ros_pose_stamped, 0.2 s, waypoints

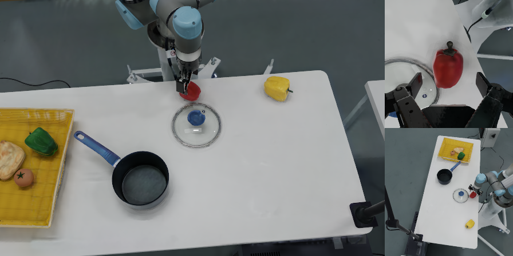R 280 212 70, 0 0 -100, -100 -4 0, 87. Camera 841 521 1020, -39 -21 -90, -44 90 -2
pose: {position: {x: 0.2802, y: 0.2117, z: 0.0695}, orientation: {x: 0.720, y: -0.694, z: 0.001, w: 0.001}}
gripper: {position: 0.0872}

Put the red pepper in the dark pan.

pose: {position: {x: 0.2804, y: 0.2118, z: 0.0537}, orientation: {x: 0.720, y: -0.694, z: 0.001, w: 0.002}}
gripper: {position: 0.0875}
